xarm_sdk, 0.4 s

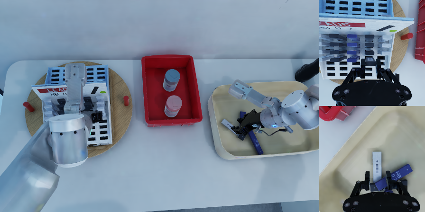R 543 -143 59, 16 24 -96, 76 -65 -4, 31. L 543 324 173, 50 4 -87, 9 -100 0, 19. Camera 300 203 868, 35 -10 -93, -3 -99 10
right.set_servo_cartesian([543.3, -143.3, 59.2, -177.9, -16.4, 48.5])
right.set_gripper_position(371)
left.set_servo_cartesian([542.7, 323.9, 172.5, 179.9, -30.1, 5.0])
left.set_gripper_position(229)

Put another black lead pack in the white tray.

right.set_servo_cartesian([545.5, -139.0, 48.2, -177.4, -16.1, 47.8])
left.set_servo_cartesian([541.5, 326.4, 162.8, 179.9, -29.9, 5.0])
left.set_gripper_position(81)
